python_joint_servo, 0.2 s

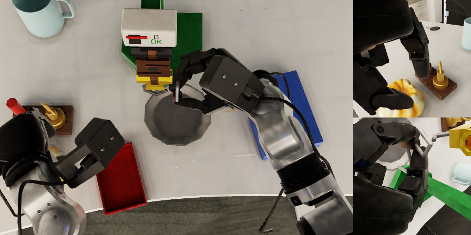R joints -23 -6 12 10 -19 25 19, 334 4 131, -12 86 -49, 99 14 0, 16, tips 4 73 129, 2 96 125, -44 44 62. L joints -3 26 -12 -17 64 46 -25, 292 209 111, 13 -6 -99, -96 -26 -11, 32, tips 16 -61 130, 15 -98 133, -33 -36 59. Camera 65 55 777, 34 -6 -94, -18 -98 0
right.servo_j([-0.399, -0.106, 0.209, 0.176, -0.338, 0.444, 0.334])
right.gripper.move(0.016)
right.move_thumb(0.004, 0.073, 0.129)
right.move_index(0.002, 0.096, 0.125)
right.move_middle(-0.044, 0.044, 0.062)
left.servo_j([-0.048, 0.454, -0.215, -0.297, 1.109, 0.804, -0.433])
left.gripper.move(0.032)
left.move_thumb(0.016, -0.061, 0.130)
left.move_index(0.015, -0.098, 0.133)
left.move_middle(-0.033, -0.036, 0.059)

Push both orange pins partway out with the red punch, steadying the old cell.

right.servo_j([-0.399, -0.106, 0.209, 0.177, -0.338, 0.444, 0.334])
right.gripper.move(0.000)
left.servo_j([-0.206, 0.492, -0.147, -0.134, 1.068, 0.817, -0.479])
left.gripper.move(0.042)
left.move_thumb(0.016, -0.060, 0.131)
left.move_index(0.015, -0.099, 0.133)
